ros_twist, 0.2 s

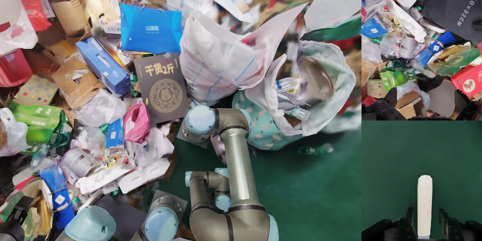R -269 54 23, -12 -8 -99, -80 -58 14, 40. L 378 279 716, 45 3 -89, -1 100 3, 87. Camera 12 -14 1308, 8 -21 -98, -94 -35 0

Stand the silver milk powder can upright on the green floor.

right_twist: {linear: {x: 0.001, y: 0.000, z: 0.011}, angular: {x: 0.00, y: 0.00, z: -0.02}}
right_gripper: {position: 0.040}
left_twist: {linear: {x: 0.000, y: 0.000, z: 0.000}, angular: {x: 0.00, y: 0.00, z: 0.00}}
left_gripper: {position: 0.087}
